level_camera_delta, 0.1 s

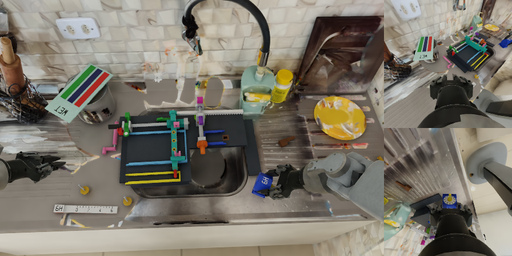R 215 878 288, -47 86 20, -41 0 -91, 54. L -376 790 326, 37 79 49, 80 0 -60, 22. Camera 952, 0 88 48, 100 0 0

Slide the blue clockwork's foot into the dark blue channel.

R487486523500530500459 L500500500500500500500
